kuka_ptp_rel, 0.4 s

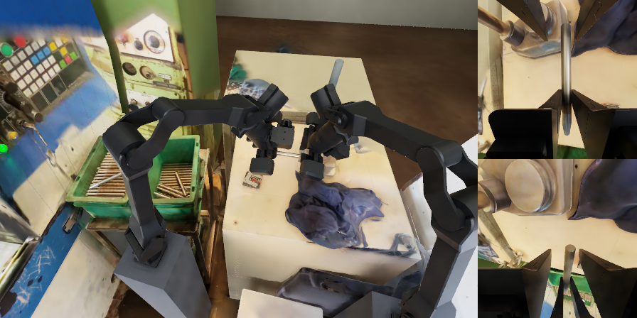R joints 37 111 91 -44 -7 121, 359 -12 106, 25 35 -90, -95 -8 -30, 35. L joints -33 99 72 -33 5 55, 349 68 101, 37 -34 -87, -93 -8 -37, 10. Camera -181 17 688, 62 19 -77, 29 -96 0

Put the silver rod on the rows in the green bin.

R: PTP_REL {A1 -0.98, A2 -3.56, A3 2.33, A4 -6.11, A5 -0.44, A6 -0.87}
R: GRIP(34.1)
L: PTP_REL {A1 4.96, A2 -5.41, A3 -6.14, A4 0.07, A5 -0.26, A6 -3.37}
L: GRIP(0.0)
